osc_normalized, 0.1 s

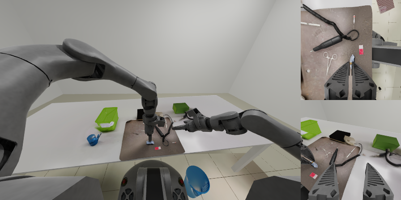R 344 -200 114, 61 36 -71, 50 -86 0, 118. L 271 26 44, 0 0 -100, -100 -6 0, 9. Base. Camera -122 25 609, 87 0 -50, 0 -100 0

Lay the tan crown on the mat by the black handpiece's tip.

[0.000, 0.000, 0.000, 0.000, 0.000, 0.000, -0.97, 0.000, 0.000, 0.000, 0.000, 0.000, 0.000, 0.95, 0.000, 0.000, 0.000]
